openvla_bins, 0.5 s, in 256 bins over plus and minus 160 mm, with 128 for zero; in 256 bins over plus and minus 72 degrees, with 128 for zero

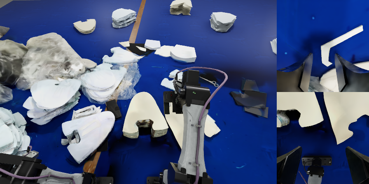R 184 94 637, 2 20 98, 100 -1 -2, 87. L -605 475 719, 5 45 89, 96 23 -17, 43. Camera 873, -1 -62 -78

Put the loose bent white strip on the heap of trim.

128 128 128 128 128 128 255 129 128 129 128 128 128 130
